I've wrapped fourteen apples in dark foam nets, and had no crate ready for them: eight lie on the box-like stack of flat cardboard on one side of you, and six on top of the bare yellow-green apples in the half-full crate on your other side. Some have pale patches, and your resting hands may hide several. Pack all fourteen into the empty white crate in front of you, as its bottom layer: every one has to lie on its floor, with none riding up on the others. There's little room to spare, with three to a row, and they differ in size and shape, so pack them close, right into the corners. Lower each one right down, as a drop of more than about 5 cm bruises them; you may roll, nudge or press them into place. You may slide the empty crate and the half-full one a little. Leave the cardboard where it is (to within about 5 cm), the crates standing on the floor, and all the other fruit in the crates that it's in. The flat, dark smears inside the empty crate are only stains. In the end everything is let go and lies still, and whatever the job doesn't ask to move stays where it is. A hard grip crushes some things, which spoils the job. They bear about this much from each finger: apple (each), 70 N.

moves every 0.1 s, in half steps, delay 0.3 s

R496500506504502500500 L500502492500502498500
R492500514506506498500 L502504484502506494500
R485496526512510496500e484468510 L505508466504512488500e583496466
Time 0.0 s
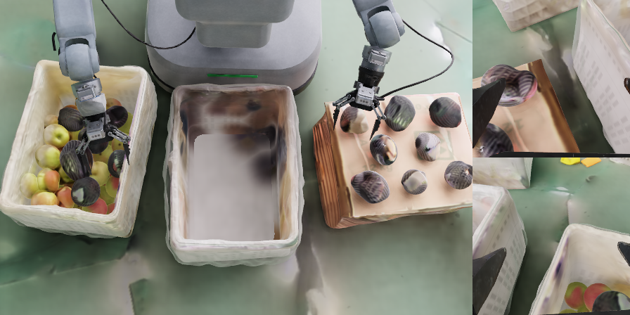C570 R422884378522558422404500473102e387838526 L584883405478557421404501528102e580844551

R479498537518514496500e480458511 L507508454504516484500e607492449
R471498547522518499500 L508512442506522482500
R470498555526522497500 L510516434509526480500
R468494557526524499500e450392497 L512516428507528478500
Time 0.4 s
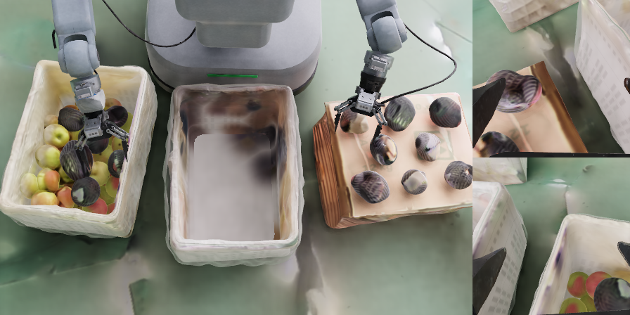C570 R419884381519563425402504479102e386834527 L585883400477560424406506533102e590843546

R468492559526522501500e458394495 L512516428507528478500e617462393
R466488563526522501500 L514518430507528480500e611446391
R464480561526522503500 L516518430507528480500
R477484535516512502500e482428492 L511514458504516488500
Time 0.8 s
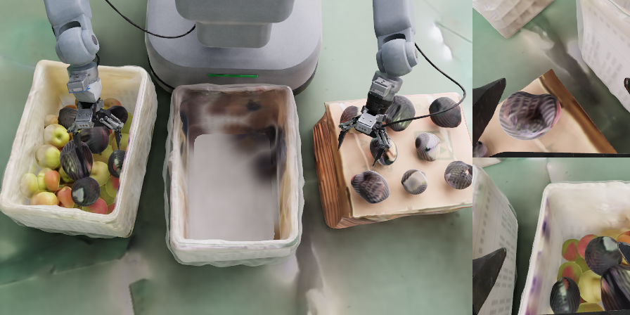C570 R413884392510575435401510497102e379819528 L586886387472567431416517551102e613841529

R479480533514510502500e486432494 L509510460504516490500
R471476551522518503500 L505514452504522488500e554434413
R473474541518514504500 L513508452502518488500e548432421
R477474535514510504500e498440496 L517516454504520488500
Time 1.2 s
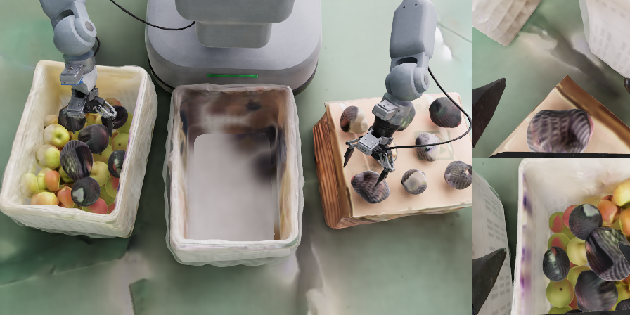C570 R408881403502585447401510512102e375804527 L588888376470573439428524565102e630831510

R473474545518514502500e500434498 L514518444506528486500
R475478535516512502500 L523514449505528480500
R479484521510508504500 L527514463505528478500
R488492510504504502500 L518516490505528476500
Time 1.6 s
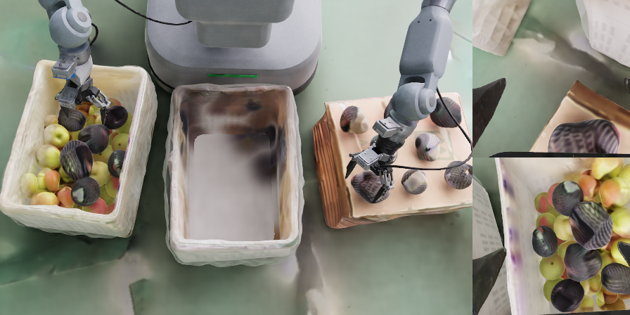C570 R402876413496592461404507525102e374792527 L588891364465577447445528578102e638820492

R496496502 L518510504503526474500
L515510524505528474500
L515510532505528474500
L517510536505530472500
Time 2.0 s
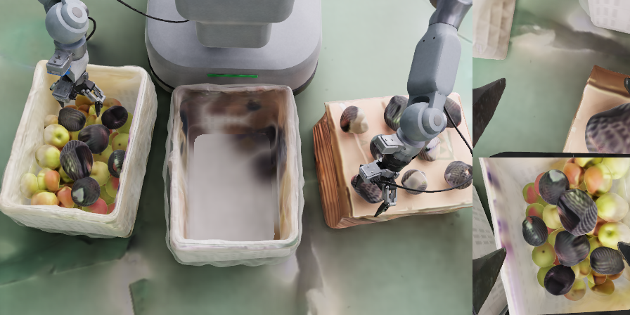C570 R400874416494593465404504529102e374786527 L593893361469584455464533587102e640816481

L513512540507530472500
L513510538507530474500
L513510538509532476500
L515512538511532476500
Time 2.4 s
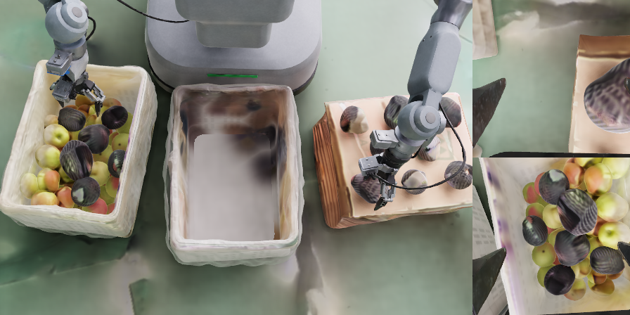C570 R400874416494593465404504529102e374786527 L597896368479591464490535593102e641813480

L513512536511530476500
L503506520504518488500
L502504518504516490500
L511506524508520486500
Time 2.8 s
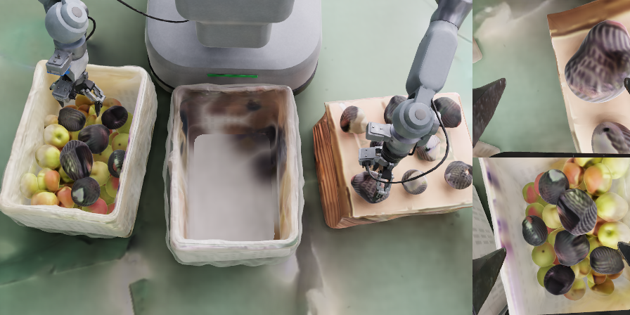C570 R400874416494593465404504529102e374786527 L601899376489596474517528595102e641811479

L507508524508520486500
L502504512504510494500
L500504510504510496500
L502504512504510494500
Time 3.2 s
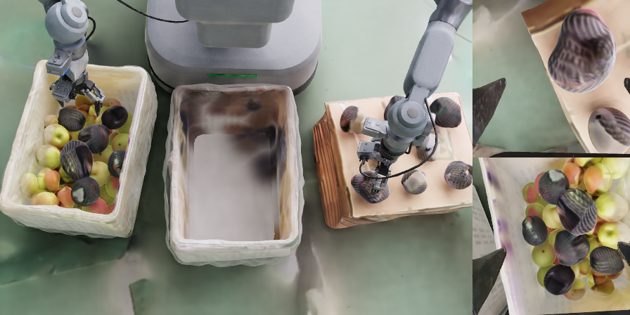C570 R400874416494593465404504529102e374786527 L603900380495598479532521592102e641812478

L504504512504510494500
L502502512504510494500
L504502508502508494500
L502502508502508496500e502490496
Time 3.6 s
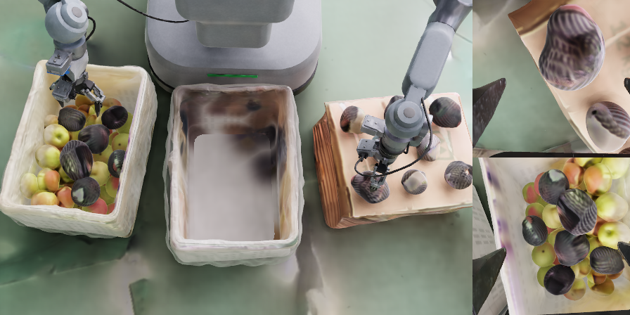C570 R400874416494593465404504529102e374786527 L604901383498598483539517591102e641812478

L502504512504510494500e502488494
L502502506502506496500
hold
hold
